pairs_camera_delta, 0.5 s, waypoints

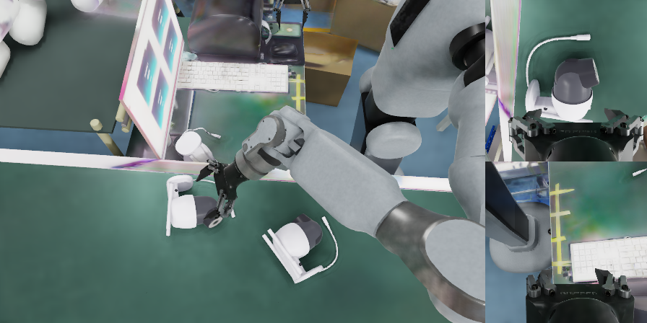R 161 -443 1037, 6 70 71, -99 -7 15, 71. L -103 95 774, -64 49 60, 24 86 -45, 102. Camera 947, 0 -46 -89

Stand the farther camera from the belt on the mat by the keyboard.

R: position x=+0 y=+0 z=+0 rotation rx=+0.1 ry=+0.0 rz=+0.1 grip=-1 | L: position x=-17 y=+17 z=+22 rotation rx=-0.1 ry=+0.1 rz=-0.5
